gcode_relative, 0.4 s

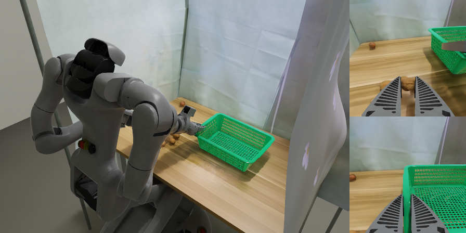R 503 -52 103, 86 -3 -52, -4 -100 0, 18. L 425 97 66, 80 -16 -58, -20 -98 -1, 34. Camera -465 -681 951, 63 53 -56, 64 -77 0

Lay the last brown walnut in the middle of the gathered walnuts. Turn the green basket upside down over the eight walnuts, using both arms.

T1 G91 G1 X3.5 Y6.8 Z0.2 A-0.3 B-0.2 C-1.3 S5.8
T2 G91 G1 X-6.0 Y6.4 Z-8.4 A-0.2 B-0.2 C0.6 S20.9
